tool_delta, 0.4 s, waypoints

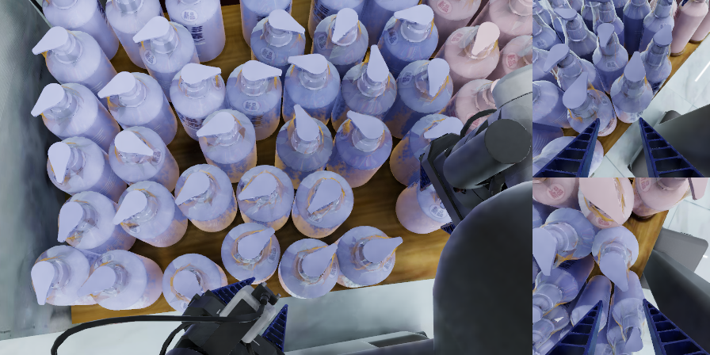R 214 748 116, 1 100 1, 44 0 -90, 52. L 0 770 4, 48 66 58, 77 0 -63, 51. Camera 978, 0 98 20, 100 0 0

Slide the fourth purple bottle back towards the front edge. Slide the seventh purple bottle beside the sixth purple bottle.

R528494489500499499501 L499477487505498495501
